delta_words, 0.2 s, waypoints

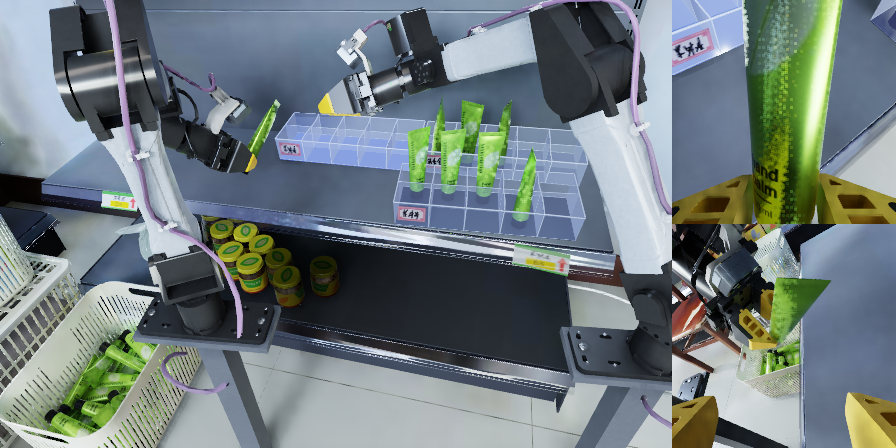R -41 383 790, -95 30 2, 18 49 85, 60. L -205 465 767, 66 65 38, 60 -15 -78, 27. Camera 1016, -5 64 77, 100 8 0

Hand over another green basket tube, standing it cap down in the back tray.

R left 17 down 5 tipaway 1 ccw 2 tipleft 2 open 1 L right 26 up 10 near 9 tipaway 2 cw 5 tipright 6 close 27
